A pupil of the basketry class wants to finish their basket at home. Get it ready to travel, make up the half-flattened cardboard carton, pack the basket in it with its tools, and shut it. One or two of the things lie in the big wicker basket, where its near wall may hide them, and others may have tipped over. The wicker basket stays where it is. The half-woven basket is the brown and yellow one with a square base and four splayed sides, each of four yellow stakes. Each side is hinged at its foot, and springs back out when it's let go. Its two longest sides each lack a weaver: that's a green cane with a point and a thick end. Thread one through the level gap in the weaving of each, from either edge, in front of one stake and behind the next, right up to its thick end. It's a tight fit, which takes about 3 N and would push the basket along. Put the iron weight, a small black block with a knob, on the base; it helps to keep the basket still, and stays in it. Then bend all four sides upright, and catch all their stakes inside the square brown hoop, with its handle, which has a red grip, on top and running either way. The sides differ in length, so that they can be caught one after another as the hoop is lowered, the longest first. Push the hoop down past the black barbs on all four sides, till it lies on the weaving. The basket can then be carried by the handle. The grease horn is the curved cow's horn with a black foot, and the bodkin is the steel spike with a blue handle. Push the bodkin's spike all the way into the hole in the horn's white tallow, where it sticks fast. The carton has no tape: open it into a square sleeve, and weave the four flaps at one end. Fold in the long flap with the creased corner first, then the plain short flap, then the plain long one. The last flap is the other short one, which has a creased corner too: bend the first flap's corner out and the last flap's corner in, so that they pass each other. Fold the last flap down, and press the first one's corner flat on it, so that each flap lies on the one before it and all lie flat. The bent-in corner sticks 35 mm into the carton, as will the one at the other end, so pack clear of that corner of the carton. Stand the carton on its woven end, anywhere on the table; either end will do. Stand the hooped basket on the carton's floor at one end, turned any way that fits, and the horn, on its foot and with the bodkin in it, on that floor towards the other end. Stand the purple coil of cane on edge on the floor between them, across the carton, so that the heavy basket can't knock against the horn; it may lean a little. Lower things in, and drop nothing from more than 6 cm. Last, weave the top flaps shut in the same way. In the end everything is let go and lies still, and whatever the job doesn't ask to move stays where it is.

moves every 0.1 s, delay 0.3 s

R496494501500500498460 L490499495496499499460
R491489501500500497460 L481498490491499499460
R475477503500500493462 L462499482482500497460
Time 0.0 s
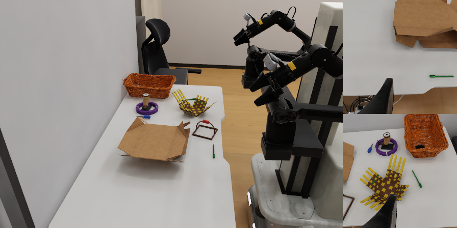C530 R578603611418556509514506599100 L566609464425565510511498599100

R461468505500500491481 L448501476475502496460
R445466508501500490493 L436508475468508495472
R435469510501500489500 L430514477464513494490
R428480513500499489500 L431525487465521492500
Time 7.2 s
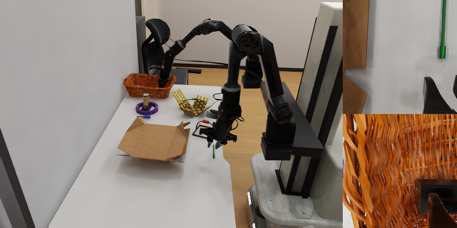C530 R482682637474597504522501598022 L540675482485591537598519494025

R517438480500491502490
R532452466500485501490
R545476452500479501490
R548492445500476502490
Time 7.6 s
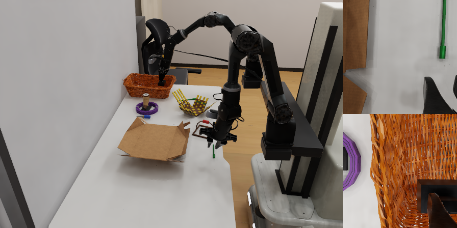C530 R483662636473596504519501598022 L540675482485591537598519494025

R548501443500475503490
R548503443500475504490
R547503444500475505490
R546503444499475505490
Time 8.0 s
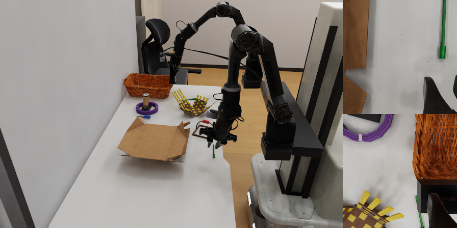C530 R502659618477597497493501600022 L540675482485591537598519494025

R542506446499481505490
R538509448499487504490
R526507461499495504490
R515504473499499504490
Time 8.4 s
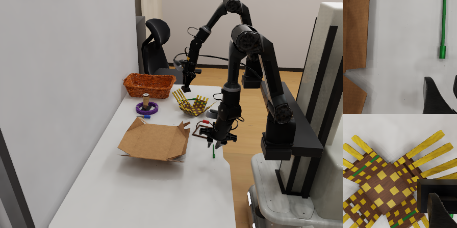C530 R521663599478597489464502593022 L540675482485591537598519494025

R503499486499502504490
R497496494499502504490
R495495498499501503490
R496495500
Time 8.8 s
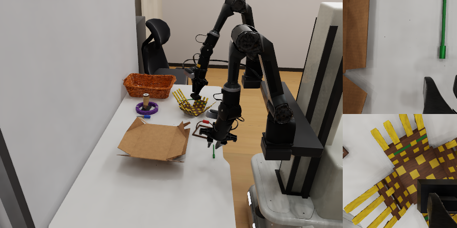C530 R530667588478597488459502591022 L540675482485591537598519494025

R496495500
R496495500
R496496500
R497497500
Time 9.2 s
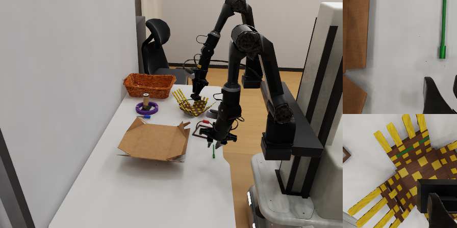C530 R530666588477597488459502591022 L540675482485591537598519494025

R498498500
hold
hold
hold
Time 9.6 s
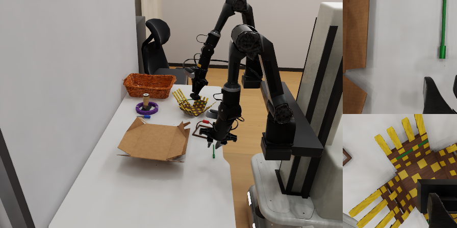C530 R529665588476596487459502591022 L540675482485591537598519494025

hold
R500509501502501500490
R499517501503502500490
R500535500503502499490
R503549498502500498490
R502547497499498499490
R500538497495498500490
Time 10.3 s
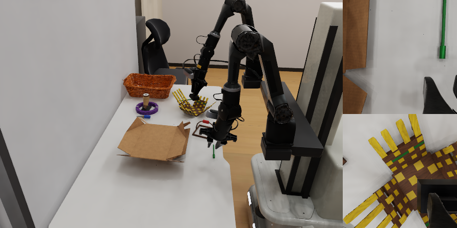C530 R528670589475596490463499593022 L540675482485591537598519494025

R499527495494498499490
R500522496494498498490
R500514498497498498490
R500509500
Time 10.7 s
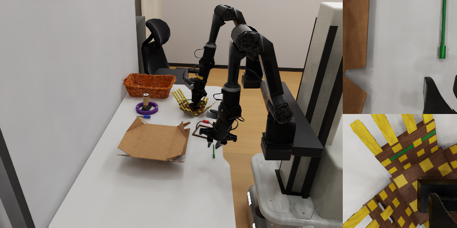C530 R529683588476596488461502592022 L540675482485591537598519494025

R500505500
R500505500
R500505500
R501505501
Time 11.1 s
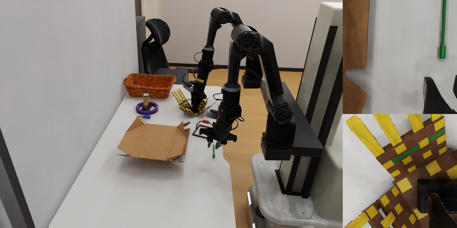C530 R529685588477596485460504592022 L540675482485591537598519494025

R500505501
R500504500
R501504500
R501504501
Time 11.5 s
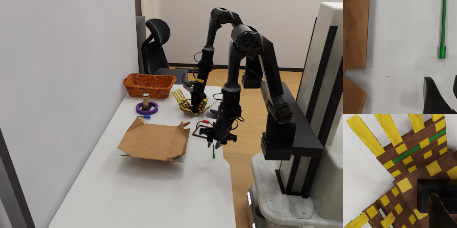C530 R529685588477596485460504591022 L540675482485591537598519494025

R501504501
R501504500
R500504500
R501504500500501499540 L502508503500500498500
R501504500500501499540 L505517506499501495500
R502495501500500499540 L506530510499502491500
R505485502500500498540 L506538514498502489500
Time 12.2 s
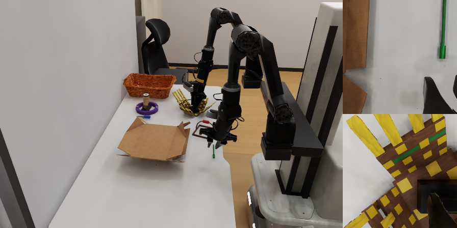C530 R528686588477596485460504591030 L541676482486592537598518494025

R510467510499493502534 L502535514498502490500
R517454520498486505519 L499529512499501492500
R526462531496476511505 L497522509499501494500
R532476536493469514500 L499519507498501494500
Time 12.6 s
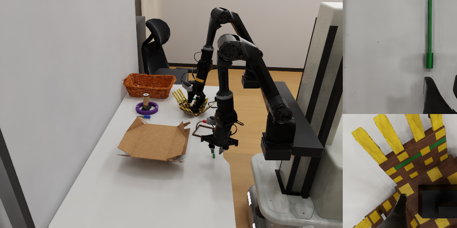C530 R527682587475595482459507591094 L545687485499593536599505490025

R530503534492466517500 L499512504498501497500
R528523530492466518500 L499506501
R518533514495475512500 L498502500
R509532502498486507500 L497502499
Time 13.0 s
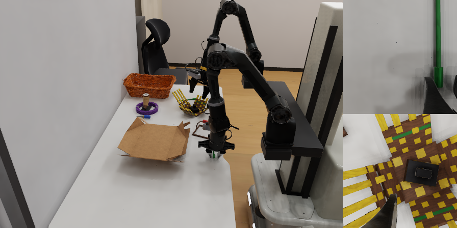C530 R535673599470589467435506575099 L544693488505593536599498490025

R501526494500494503500 L497502499
R498521494500497502500 L497501499
R499512495 L497501500
R501506496 L498501500
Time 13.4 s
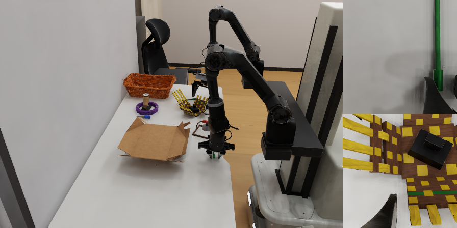C530 R540684603469584455420502560099 L545693488506593536599498489025

R503502497
R503501497
R504500497
R504500497
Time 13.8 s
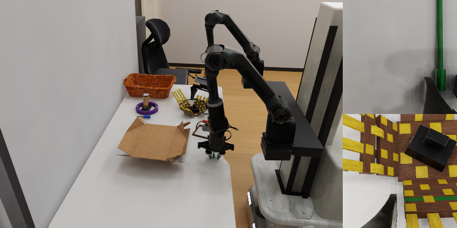C530 R538687603468583455420501560099 L544694488505594535599498489025

R503500498
R503500498
R503500499
R503500499
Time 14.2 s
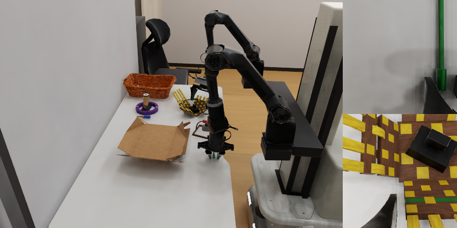C530 R538687602468583455419501559099 L544694488505594535599498489025

R502500500
hold
hold
hold
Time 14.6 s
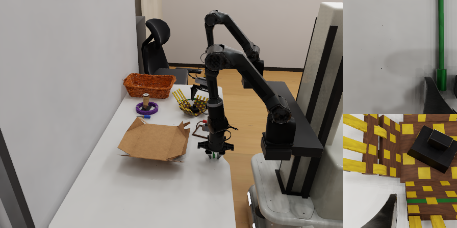C530 R539687602468583455419501559099 L544694488505594535599498489025

R501500501501501500460 L500502500
R501500500501501500460 L500504500
R500500500501500500460 L499504500
R498499501500500500460 L500503500
R498499501500500500460 L501503500
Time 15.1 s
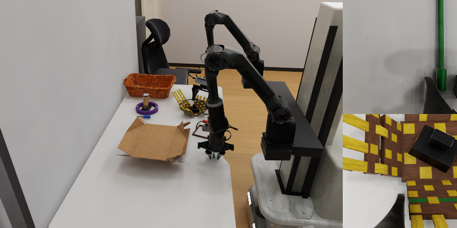C530 R539688602469584455419501559072 L544694488505594535599499488025

R498500501500500500460 L502503500
L502503500
L502503500
L502503500
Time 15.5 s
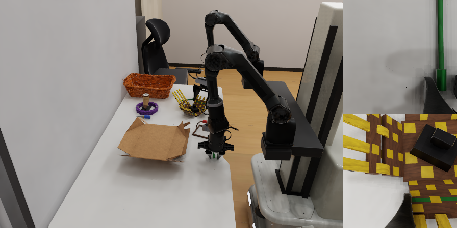C530 R539688602469584455420501559072 L544694488505594535599499488025

L502503500
L502503500
L502503500
L502503500
L502503500
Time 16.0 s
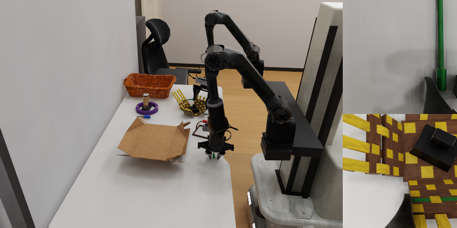C530 R539688602469584455419502559072 L544694488505594535599499489025

L502503500
L502503500
L502503500
L502501500500500499474
L502499500500499499474
L500499499500499499489
L500499499500499500492
L499500500500499500492
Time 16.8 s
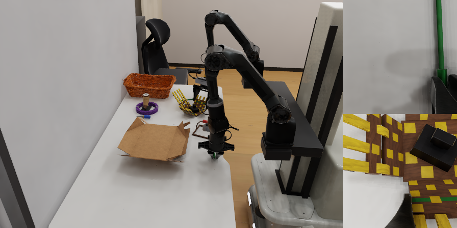C530 R539688602469584455419502559072 L545694488506594535599498488008

L498500500500500500492
L497492500
L499485500
L509473490
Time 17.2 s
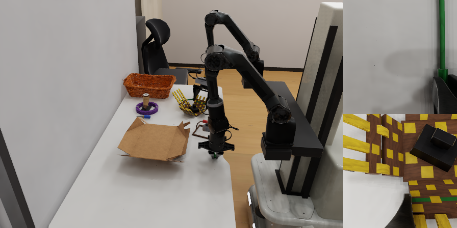C530 R539688602469584455419502559072 L545694488506594535599498489008

L522464480
L509470471491502505492
L488480468483505511492
L460484486478505516492
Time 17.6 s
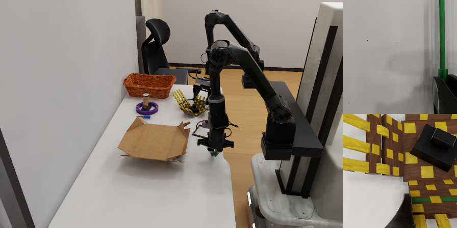C530 R539688602469584455419502559072 L545687486504594535599499489008

L444483505477505518492
L442475529481502518492
L448468542485499517492
L470463552490498512492
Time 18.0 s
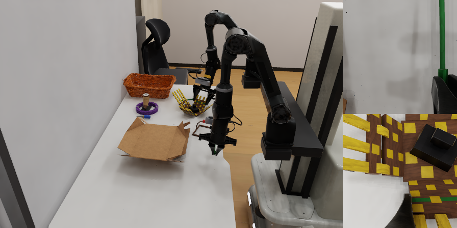C530 R539688602469584455419502559072 L537681480492599514597510479008

L487461557493498508492
L509462559497499502492
L522464560500500498492
L527468562502503494492
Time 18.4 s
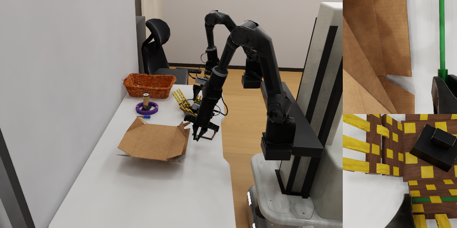C530 R539688602469584455419502559072 L523671497475597500594524475008

L527470565503504492492
L522477569504507488492
L518485571504510485492
L510497572506515481492
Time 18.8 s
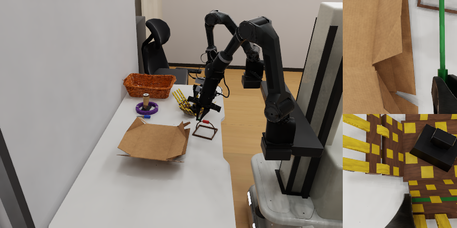C530 R539688602469584455419502559072 L530660519478598502594521473008

L504505572509518478492
L499508568514520479492
L497507563518520481492
L495503546516516487492
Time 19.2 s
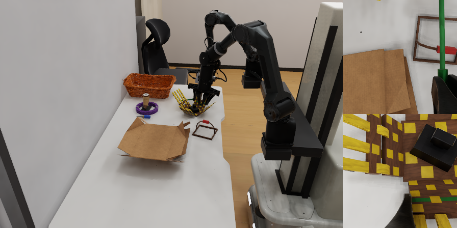C530 R539688602469584455419502559072 L533658544498599510592506461008

L496500533513512491492
L498505517508506495492
L499511507504502497492
L498519501
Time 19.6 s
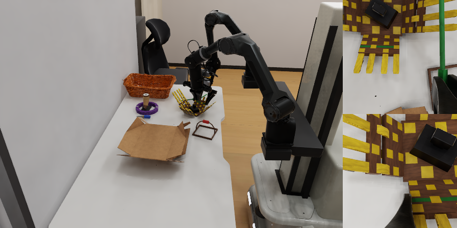C530 R539688602469584455419502559072 L532661561518595525583499444008

L496525501
L495524501
L496522500
L496513499
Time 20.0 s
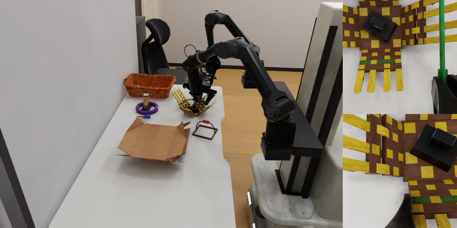C530 R539688602469584455419502559072 L533667563522594526581497441008

L496506499
L496501499
L496499499
L497499499
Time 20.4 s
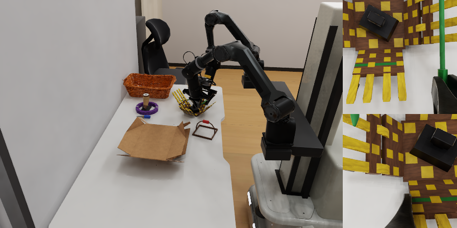C530 R539688602469584455419502559072 L532673563522594526581497441008

L497500499
hold
hold
hold
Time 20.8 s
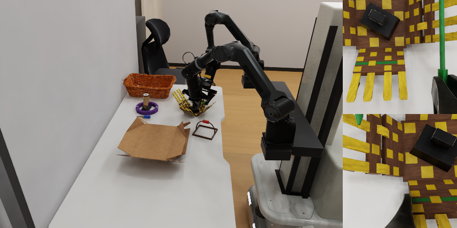C530 R539688602469584455419502559072 L532673562522594527581498442008

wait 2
L496501495
L491504490
L481508479
L473512472
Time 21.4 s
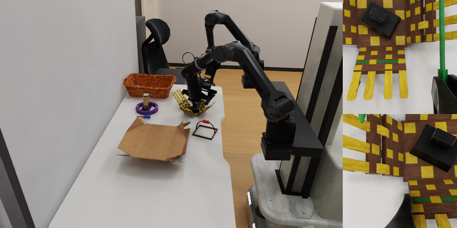C530 R539688602469584455419502559072 L532673562522594527582498442008

L471516469500501501492
L473520470
L484526480
L494530490
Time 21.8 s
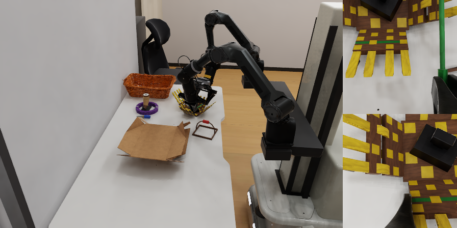C530 R539688602469584455419502559072 L524676554521594528582499442008

L502524499
L505517505
L503508506
L502503506
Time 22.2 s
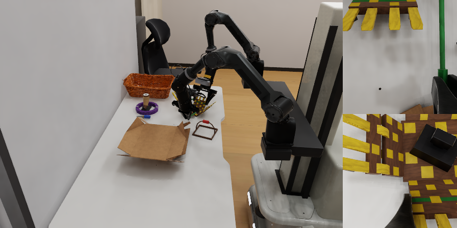C530 R539688602469584455419502559072 L519684549521594528581499442008

L502500505
L501500505
L501500505
L502500505
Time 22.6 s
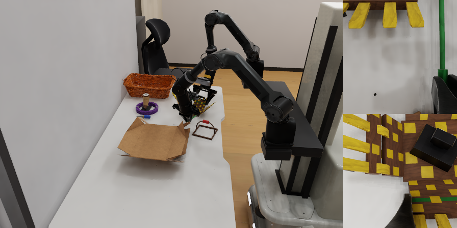C530 R539688602469584455419502559072 L520686549521594527582498442008

L502500503
L502501502
hold
hold
hold
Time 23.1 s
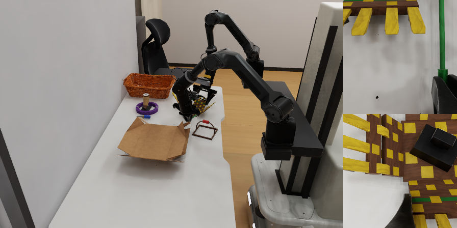C530 R539688602469584455419502559072 L520686550521594528581499442008

hold
L503499503
L505497507
L508497510
L509497511
L509498509
L508499507
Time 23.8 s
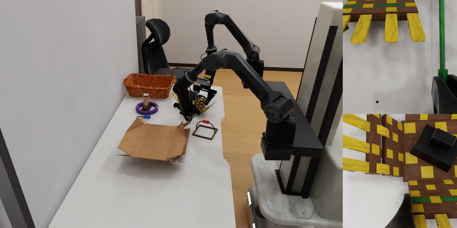C530 R539688602469584455419502559072 L522686552521594528581499441008

L506501503
L505502500
L504503498
L503504497
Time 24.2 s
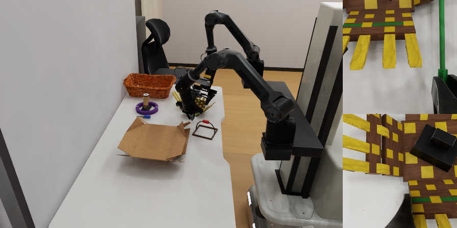C530 R539688602469584455419501559072 L524686555521594528581499441008

L502504498
L502505499
L501505499
L500505500
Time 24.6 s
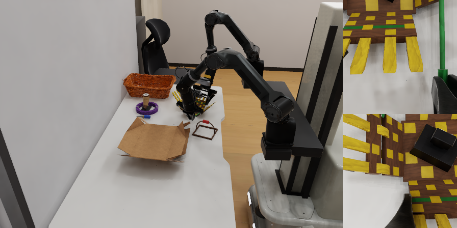C530 R539688602469584455419501559072 L524686555521594528581500442008

L500502500
L500501500
L502500501
L503499503
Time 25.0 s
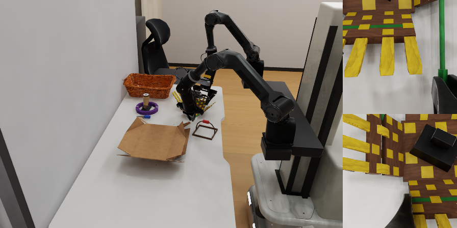C530 R539688602469584455419501559072 L525687555521594528581499441008

L505498506
L506498509
L507498512
L509499514
L511500514
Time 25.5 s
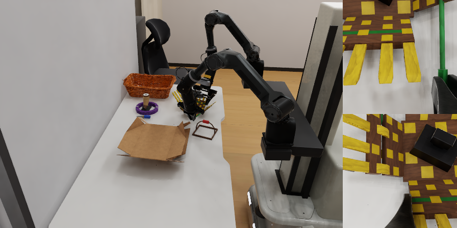C530 R539688602469584455419501559072 L526687557521594528581499441008

L511499515
L510498516
L512498518
L516498523
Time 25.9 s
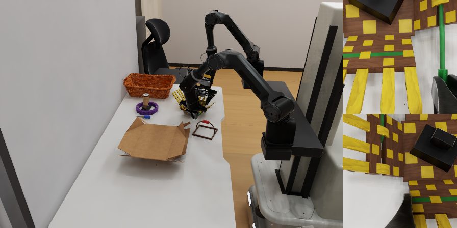C530 R539688602469584455419501559072 L529687561521594528581499442008

L521498527
L520499526
L516498521
L513497517
